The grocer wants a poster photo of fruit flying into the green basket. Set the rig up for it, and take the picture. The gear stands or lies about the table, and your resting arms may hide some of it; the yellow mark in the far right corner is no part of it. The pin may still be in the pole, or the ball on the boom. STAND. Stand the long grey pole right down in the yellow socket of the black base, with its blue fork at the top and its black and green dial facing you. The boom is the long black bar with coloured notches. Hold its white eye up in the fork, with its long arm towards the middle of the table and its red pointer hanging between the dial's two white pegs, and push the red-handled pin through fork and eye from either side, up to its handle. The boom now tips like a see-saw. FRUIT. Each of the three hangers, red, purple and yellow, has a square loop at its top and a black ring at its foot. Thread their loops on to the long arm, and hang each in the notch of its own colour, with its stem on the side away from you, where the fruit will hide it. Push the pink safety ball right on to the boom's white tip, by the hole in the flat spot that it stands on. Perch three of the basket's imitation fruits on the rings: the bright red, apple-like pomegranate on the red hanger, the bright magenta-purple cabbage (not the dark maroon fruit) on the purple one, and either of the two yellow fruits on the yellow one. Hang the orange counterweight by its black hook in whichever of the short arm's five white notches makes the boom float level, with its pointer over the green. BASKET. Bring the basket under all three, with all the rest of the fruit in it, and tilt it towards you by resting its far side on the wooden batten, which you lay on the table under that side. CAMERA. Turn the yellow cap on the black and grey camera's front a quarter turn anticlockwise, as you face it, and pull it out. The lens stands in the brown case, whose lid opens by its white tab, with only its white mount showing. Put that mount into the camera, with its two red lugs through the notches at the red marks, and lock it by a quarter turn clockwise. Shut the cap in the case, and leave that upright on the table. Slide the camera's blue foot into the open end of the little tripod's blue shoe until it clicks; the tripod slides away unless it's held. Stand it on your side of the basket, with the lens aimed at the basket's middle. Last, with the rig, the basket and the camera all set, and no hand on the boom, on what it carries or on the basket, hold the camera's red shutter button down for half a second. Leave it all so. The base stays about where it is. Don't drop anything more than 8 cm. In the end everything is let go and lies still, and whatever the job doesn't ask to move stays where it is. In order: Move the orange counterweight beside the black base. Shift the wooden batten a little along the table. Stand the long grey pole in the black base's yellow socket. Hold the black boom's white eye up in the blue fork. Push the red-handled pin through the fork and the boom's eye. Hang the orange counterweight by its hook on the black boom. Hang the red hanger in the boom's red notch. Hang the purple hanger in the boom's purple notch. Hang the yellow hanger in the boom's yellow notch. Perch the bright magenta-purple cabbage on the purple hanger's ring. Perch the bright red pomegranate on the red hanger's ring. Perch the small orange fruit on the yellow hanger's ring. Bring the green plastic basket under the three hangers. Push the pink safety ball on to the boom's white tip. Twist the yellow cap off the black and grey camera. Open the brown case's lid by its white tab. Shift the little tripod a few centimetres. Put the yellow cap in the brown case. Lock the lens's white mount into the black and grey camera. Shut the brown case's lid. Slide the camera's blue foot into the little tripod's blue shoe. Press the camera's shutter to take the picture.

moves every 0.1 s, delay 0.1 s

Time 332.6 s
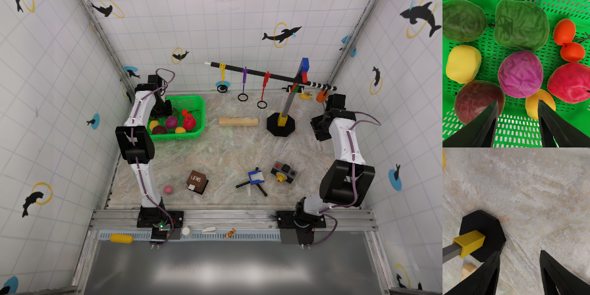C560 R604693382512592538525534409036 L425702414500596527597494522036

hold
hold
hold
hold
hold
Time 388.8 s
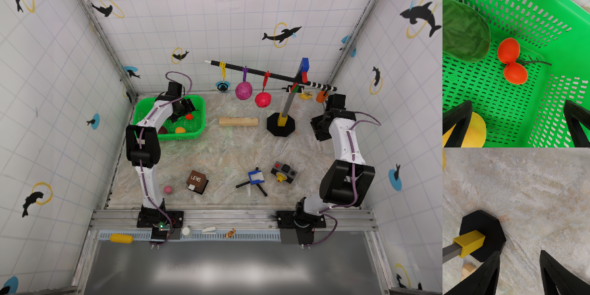C560 R604693382512592538525534409036 L447708423507586550587470539087

L501497501
L500497501
L500498501
L500498501501506503500
L500498501501512507500
L500498500502517510500
L500498500502520512500
L500498500502522513500
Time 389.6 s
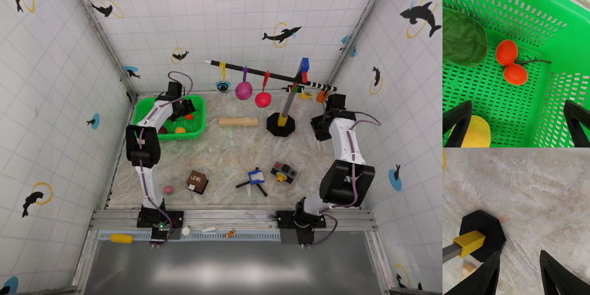C560 R604693382512592538525534409036 L447708424508586550592475529087

L500498500502523513500
L500498500502523514500
L500498500502523514500
L500498500502521513500
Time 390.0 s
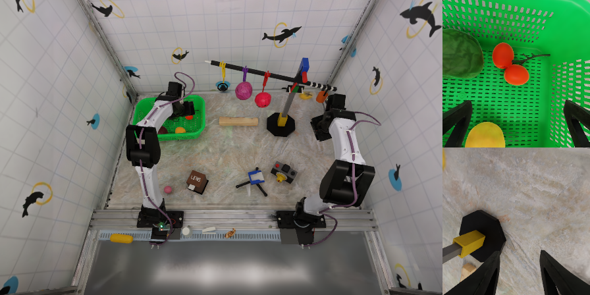C560 R604693382512592538525534409036 L446708424508586550599488506087

L500498500502519512500
L500498500501515509500
L500498500501512507500
L500498500501508505500
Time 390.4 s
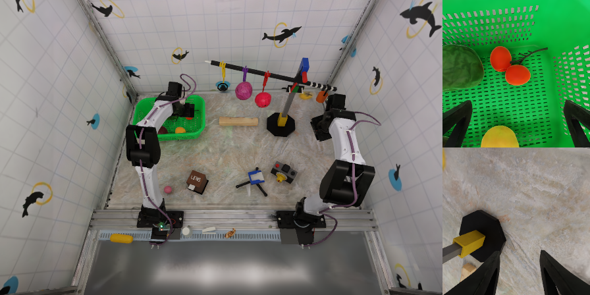C560 R604693382512592538525534409036 L446708424508586550599497490087

L500498500500505503500
hold
hold
hold
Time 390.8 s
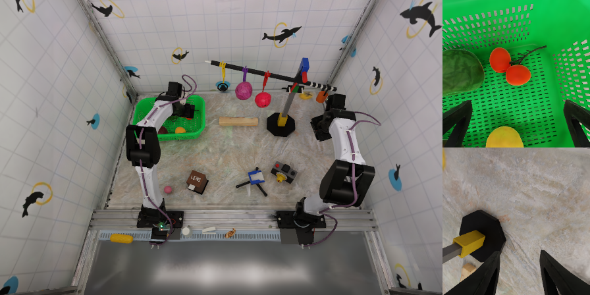C560 R604693382512592538525534409036 L446708424508586550599499486087

hold
hold
hold
hold
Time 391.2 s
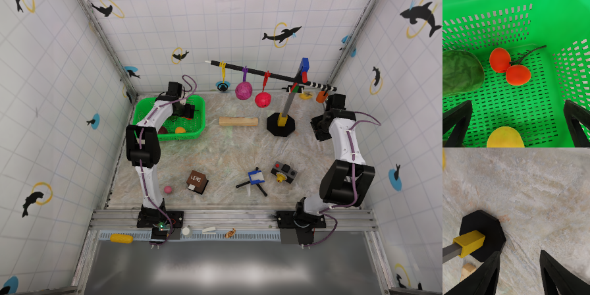C560 R604693382512592538525534409036 L446708424508586550599500485087

L500498500
hold
hold
hold
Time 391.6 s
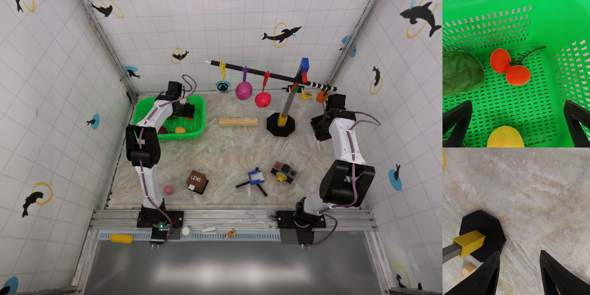C560 R604693382512592538525534409036 L446708424508586550599500485087

hold
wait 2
L494500491495500497495
L489499482489500495495
L483500473484500493494
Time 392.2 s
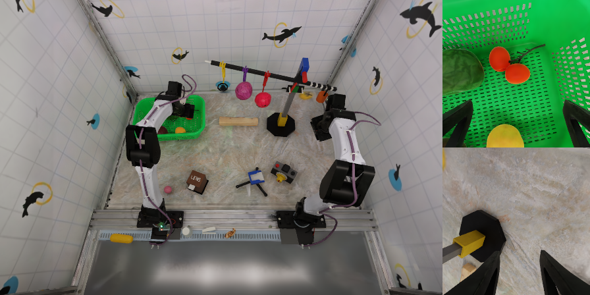C560 R604693382512592538525534409036 L446708423509587548599498485084

L481502468482500493500
L482506463479501492500
L485508459477503492500
L488509460478503491500
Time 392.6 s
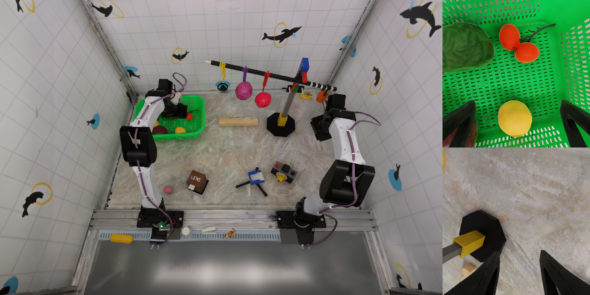C560 R604693382512592538525534409036 L439705416514592536599490488080

L489514460477503491500
L495528465478503493500
L500536471481503494500
L507543480486503496500
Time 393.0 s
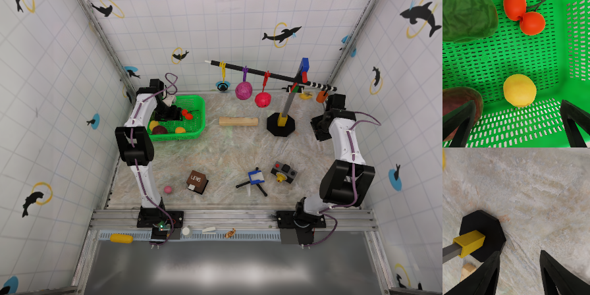C560 R604693382512592538525534409036 L434705409521595522598481489080

L511544486490502497500
L511542489492501498500
L510540494494501498500
L510535498496501498500
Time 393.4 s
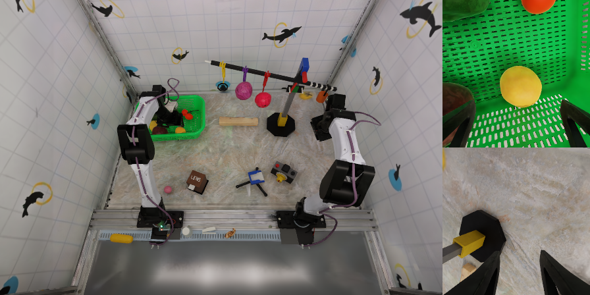C560 R604693382512592538525534409036 L435714406523596514597479489080

L511532498496501498500
L511529496496501499500
L510528495496500499500
L510527494496500499500
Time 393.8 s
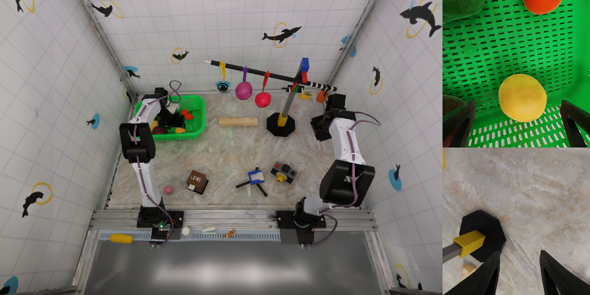C560 R604693382512592538525534409036 L436718407523596514597479488080

L509527494495500499500
L508526493495500499500
L508526493495499499500
L507524492495499499500
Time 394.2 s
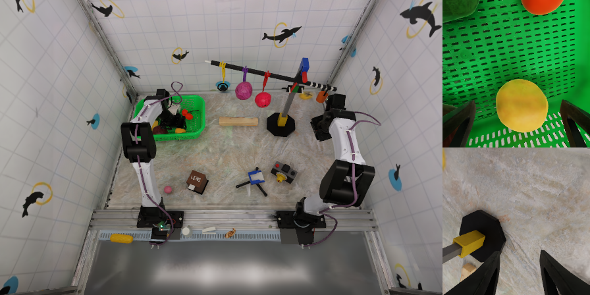C560 R604693382512592538525534409036 L437721408523596515597479488080

L507522492495499499500
L507521491495499499500
L507520490494499499500
L507520490494499499500
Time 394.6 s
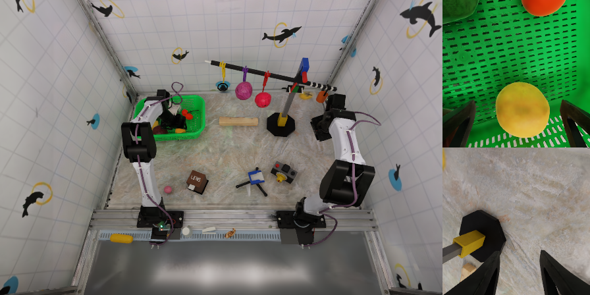C560 R604693382512592538525534409036 L437722408523596515597479487080

L507519490494499499500
L506517491495499499500
L503511494496499499500
L501503498
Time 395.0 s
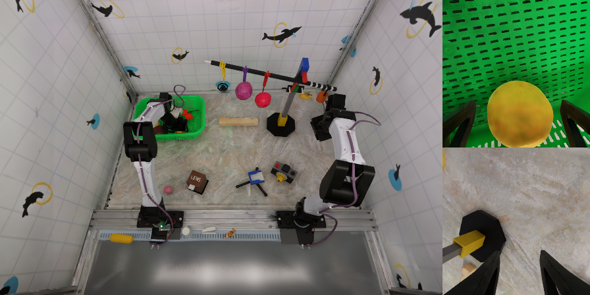C560 R604693382512592538525534409036 L439727406523597510597478489080

hold
L500497501
L500498501
L499498501
L499498501
L499498501
L499498501
L499498501
L499498501
L499498501
L499498501501501500495
L499498501501501500495
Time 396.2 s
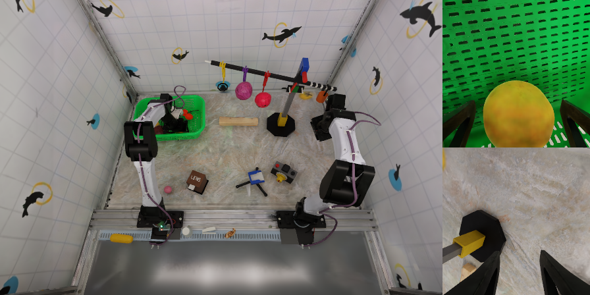C560 R604693382512592538525534409036 L439727406524597510597477490078

L500498502501501500492
L500498501501500500492
L500498501501500500492
L500498501501500500492
